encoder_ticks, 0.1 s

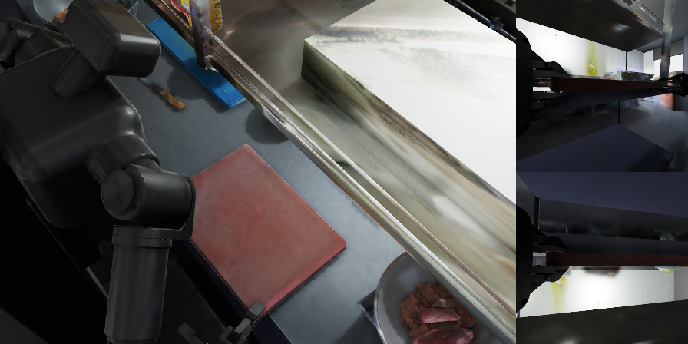R joints 50 -39 14 -78 63 -2 -69, 128 -352 12, 96 26 -1, 1 0 100, 24. L joints 44 22 -26 -89 -98 0 50, 128 61 12, 78 -63 0, 0 1 -100, 24. Camera -113 -656 1171, 36 45 -82, 78 -62 0
2613,1606,2210,1162,2763,2021,1266,24,2549,2295,1751,1030,933,2052,2617,24

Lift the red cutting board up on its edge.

2614,1610,2205,1162,2767,2018,1268,0,2549,2295,1751,1030,933,2052,2617,0
